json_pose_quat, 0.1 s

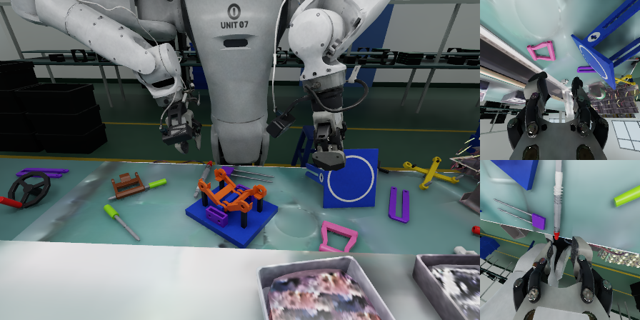R 228 -125 89, -2 27 -96, 1 -96 -27, 34. L 421 218 158, 17 25 -95, -83 56 0, 44. Camera 844 18 394, -87 0 -49, 0 100 0
{"right": {"position": [0.228, -0.125, 0.089], "rotation": [0.137, -0.991, -0.007, 0.007], "gripper": 0.034}, "left": {"position": [0.421, 0.218, 0.158], "rotation": [0.135, -0.465, 0.872, 0.070], "gripper": 0.044}}

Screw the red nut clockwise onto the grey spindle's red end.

{"right": {"position": [0.240, -0.111, 0.072], "rotation": [0.134, -0.990, 0.036, -0.002], "gripper": 0.033}, "left": {"position": [0.425, 0.245, 0.156], "rotation": [0.128, -0.468, 0.872, 0.068]}}
